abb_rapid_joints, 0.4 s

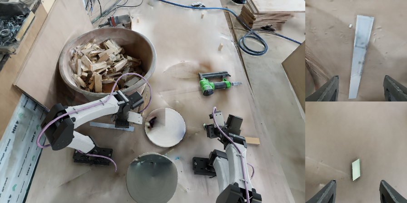R joints -13 39 17 -34 -18 -24, 202 -304 70, 58 19 -79, 29 -96 -1, 50. L joints -45 82 55 -67 -6 40, 165 173 99, 3 12 -99, -100 -9 -5, 50. Camera -159 4 937, 49 2 -87, 9 -100 2
T_ROB_R: MoveAbsJ [-13.0,39.5,17.0,-33.9,-18.0,-24.4], vmax, fine, tool0;
T_ROB_R: g_MoveTo 50.2;
T_ROB_L: MoveAbsJ [-45.2,82.0,55.3,-66.9,-6.4,39.7], vmax, fine, tool0;
T_ROB_L: g_MoveTo 50.1;

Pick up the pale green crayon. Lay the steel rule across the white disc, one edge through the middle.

T_ROB_R: MoveAbsJ [-14.9,39.9,13.1,-28.8,-21.7,-28.0], vmax, fine, tool0;
T_ROB_R: g_MoveTo 49.7;
T_ROB_L: MoveAbsJ [-45.0,85.7,54.0,-65.6,-7.1,45.4], vmax, fine, tool0;
T_ROB_L: g_MoveTo 50.0;
